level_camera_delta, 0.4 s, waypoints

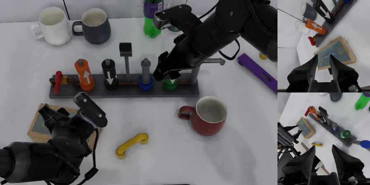R 54 500 348, -46 88 11, 72 29 63, 49. L -181 611 282, -23 71 67, 61 64 -47, 35. Camera 719, -1 86 51, 100 2 0

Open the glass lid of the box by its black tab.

R500498501500500499501 L489503462499530528499
